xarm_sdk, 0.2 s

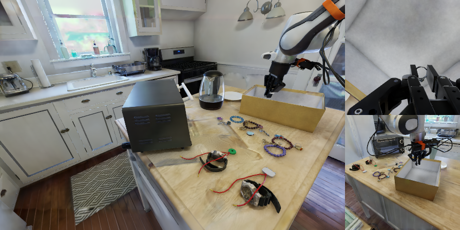R 534 -350 112, 13 -6 -99, -75 65 -14, 20. Camera 302 467 382, 71 -53 -47, -63 -78 -6
arm.set_servo_cartesian([534.5, -349.9, 111.6, -172.2, 2.4, -130.6])
arm.set_gripper_position(190)

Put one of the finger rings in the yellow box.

arm.set_servo_cartesian([542.0, -354.2, 83.4, -171.6, 1.4, -131.9])
arm.set_gripper_position(1)
